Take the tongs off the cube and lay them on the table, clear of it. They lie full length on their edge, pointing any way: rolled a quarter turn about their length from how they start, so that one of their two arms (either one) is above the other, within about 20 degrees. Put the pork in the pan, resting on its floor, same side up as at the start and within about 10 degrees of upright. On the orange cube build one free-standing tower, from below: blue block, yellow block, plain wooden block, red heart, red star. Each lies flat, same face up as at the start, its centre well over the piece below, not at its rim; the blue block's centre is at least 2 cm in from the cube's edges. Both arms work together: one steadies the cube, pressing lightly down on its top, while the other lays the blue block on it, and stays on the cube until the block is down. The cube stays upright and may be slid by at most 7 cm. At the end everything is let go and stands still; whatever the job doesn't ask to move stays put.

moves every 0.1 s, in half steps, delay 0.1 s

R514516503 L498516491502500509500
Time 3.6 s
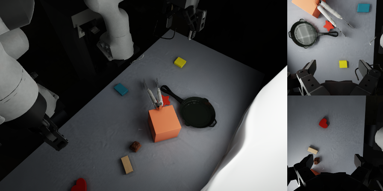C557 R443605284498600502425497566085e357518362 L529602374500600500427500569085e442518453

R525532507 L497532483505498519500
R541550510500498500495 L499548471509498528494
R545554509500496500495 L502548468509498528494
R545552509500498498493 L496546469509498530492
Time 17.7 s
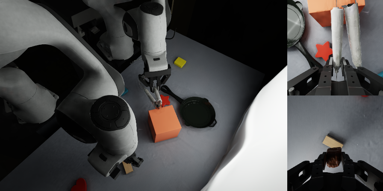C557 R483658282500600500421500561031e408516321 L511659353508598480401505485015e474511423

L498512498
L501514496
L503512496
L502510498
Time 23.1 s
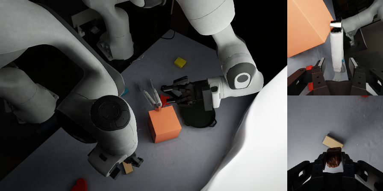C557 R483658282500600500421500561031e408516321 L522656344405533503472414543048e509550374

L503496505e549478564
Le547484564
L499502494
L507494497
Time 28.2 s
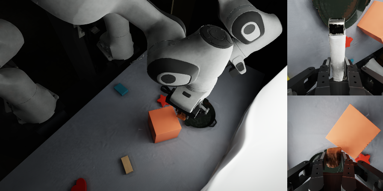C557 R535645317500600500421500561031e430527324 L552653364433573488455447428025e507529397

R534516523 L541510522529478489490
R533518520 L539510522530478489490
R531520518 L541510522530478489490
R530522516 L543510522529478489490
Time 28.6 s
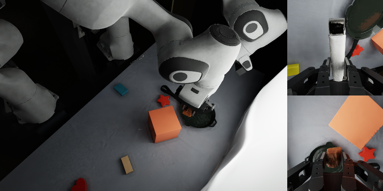C557 R541648322500600500421500561031e435531324 L560655369441580494465468412025e507529395

R529526518 L543510522529478489490
R527528517 L542510524529478489490
R526530515 L541510520530478489490
R526530515 L541512520530478489490
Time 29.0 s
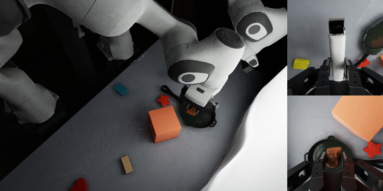C557 R547654325500600500421500561031e441536325 L569657374448585502479490403025e508532392

R528530515 L541520522529478489490
R528528515 L539524522526480491490
R517518509 L524516515515488495490
R515514507 L509518504507496497490
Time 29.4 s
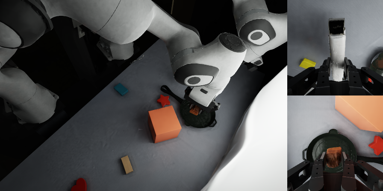C557 R551659328500600500421500561031e446542325 L577661378453587511494510401025e510536387

R515514507 L500522498
R519518510 L500530502
R511516508 L500522500
R507510503 L502512498
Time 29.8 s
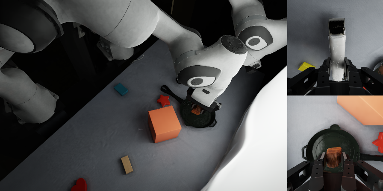C557 R554662330500600500421500561031e448545326 L577666378453588513495512401025e511539385

R509508504 L502506498
R511512506 L500512500
R511512506 L500514500
R509510506 L500514498
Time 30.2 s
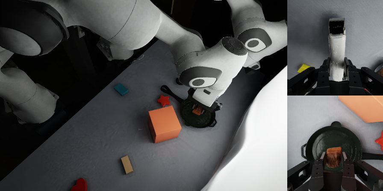C557 R556664331500600500421500561031e450547326 L578668378453588513495512401025e512540385

R509510506 L500512498
R506508503 L502508498
R504504501 L502504500
L502504500
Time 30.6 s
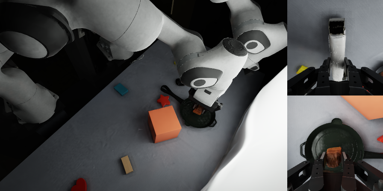C557 R557666332500600500421500561031e451549327 L578669378453588513495512401025e512541384

L500504500
hold
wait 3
R499514504 L500504500502500500527
R499526504 L500502500502500500527
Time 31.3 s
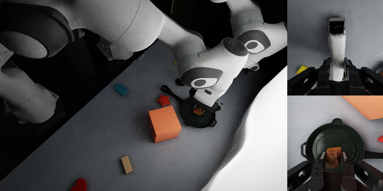C557 R557666332500600500421500561031e451549327 L578669378453588512496512401025e512541384

R501534504 L500502500502500500527
R502530502 L500500500500500500519
R502518500 L501476496500500500510
R502512500 L499454494
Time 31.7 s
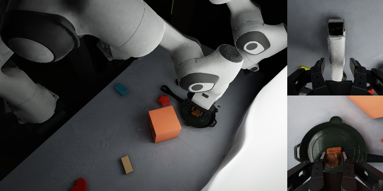C557 R556672333499600501421499561031e452552327 L578669378453588513495512401052e512541384

R502506498498500500515 L487436492
R502504498498500500515 L475436493500504500500
R502502498498502500515 L452456495500508500500
R502500498500502500508 L440470495498512500500
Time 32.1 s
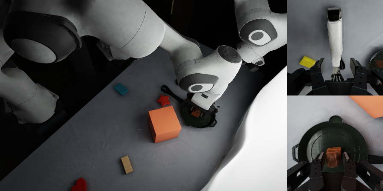C557 R556673333499600500421500561042e453552327 L575658376453588513493511401052e507534388

R502484498 L434482494498512498500
R500470500 L434484494496512497500
R492454499502500498500 L432488495498514498500
R487448495505498497500 L432492495498514498500
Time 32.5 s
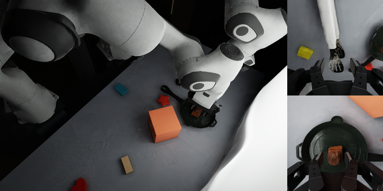C557 R557669332500600500421500562046e452551327 L562654374455588515484509402052e498526393

R476456489509498496494 L432498493498512498500
R472462485511498494494 L432500493496512499500
R465470483514498492491 L434500496496514499500
R461470480514498490495 L432500493498514498500
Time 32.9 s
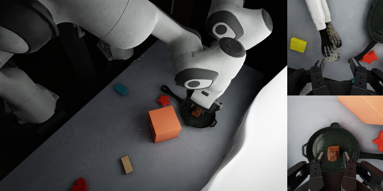C557 R553660330503600505420500560039e446543324 L548653372457589518474507404052e491520400

R459472482516498489491 L432500493498512498505
R459472480516498489494 L432502493496512497505
R459472480516496491491 L434504496496512497505
R461472480514496490495 L432506493498514498500
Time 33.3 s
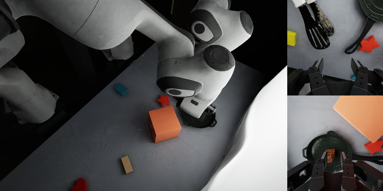C557 R546655325510598516419499559028e437535319 L534653370460590520465505406057e486516407

R461474482516498489492 L430510491498514500500
R457478482516498489495 L434512492496512499500
R453482477516496489492 L436514494496512497500
R455482477516496489500 L434514494496512497500
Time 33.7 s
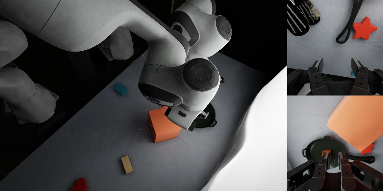C557 R538650320517595527418499557018e428529314 L520655368463590522456504410057e482513413

R457486480518498489494 L432514491498512498500
R455490479518498489500 L434516492498512500500
R455494477519496487495 L434514492496514499500
R453494477517496487500 L432514491496512499500
